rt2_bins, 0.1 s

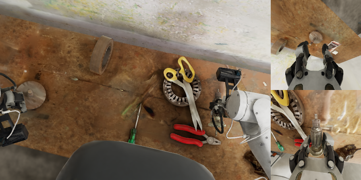R 392 -251 71, 16 9 -98, 8 -99 -8, 38. L 245 376 196, 0 0 -100, -50 87 0, 43. Camera 183 -4 1022, 22 4 -97, 20 -98 0

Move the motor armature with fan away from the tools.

0 140 119 119 129 135 130 255 128 128 128 128 128 128 163
